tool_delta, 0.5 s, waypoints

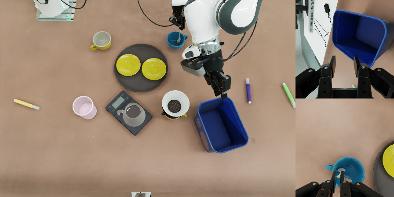R 163 893 668, 19 96 -22, -75 0 -66, 11. L 272 774 278, 36 67 -65, -32 75 58, 38. Camera 1038, 0 95 32, 100 0 0

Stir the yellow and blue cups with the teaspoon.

R482539492499501502489 L500500500501500500499
